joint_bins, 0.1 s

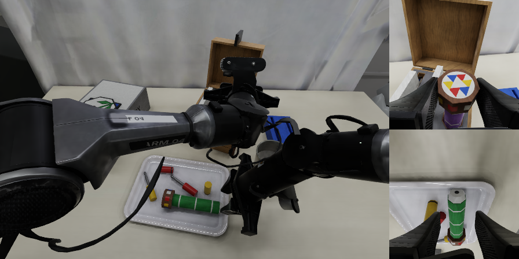R joints 29 88 -35 38 31 97, 197 -100 71, 5 43 -90, -99 13 0, 41. L joints -60 130 -105 81 47 -101, 428 -134 206, 91 -16 -37, -16 -99 2, 44. Camera 20 -22 492, 68 0 -73, 2 -100 1

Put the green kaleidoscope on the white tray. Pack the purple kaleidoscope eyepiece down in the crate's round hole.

128 130 129 131 126 125 109 128 128 129 129 128 126 0
